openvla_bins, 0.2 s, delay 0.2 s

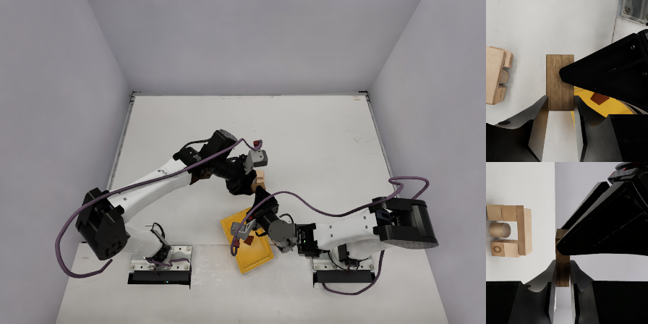R 52 96 858, -57 -61 55, -1 -66 -75, 15. L 19 80 856, 76 32 57, 18 73 -66, 29. Camera 963, 0 -50 -87

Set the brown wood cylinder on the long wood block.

128 128 128 128 128 128 138 128 128 128 128 128 128 0
